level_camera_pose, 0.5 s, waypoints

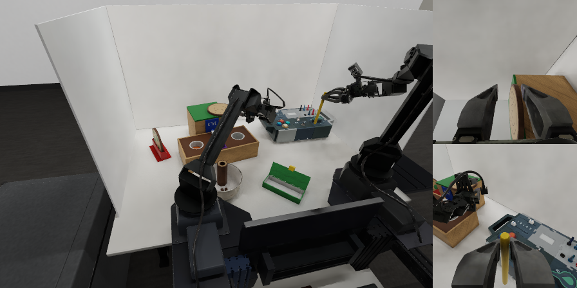R 476 377 867, -73 40 56, 61 0 79, 11. L 110 470 990, -64 4 77, 5 100 -1, 38. Camera 664, 0 59 81, 100 0 0
R619594467427540556561500579011 L527618498436504577505600499038

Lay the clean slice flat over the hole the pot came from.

R619594467427540556561500579000 L526621499436500577503600502038
